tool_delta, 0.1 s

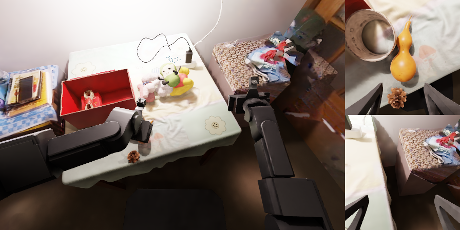R 300 512 388, 10 53 84, 99 -16 -2, 99. L -120 537 229, 5 99 17, 97 -1 -24, 60. Base. Camera 621, 1 86 50, 100 -1 0

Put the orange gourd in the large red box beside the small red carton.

R500500500 L506501512500501503514 B500500500
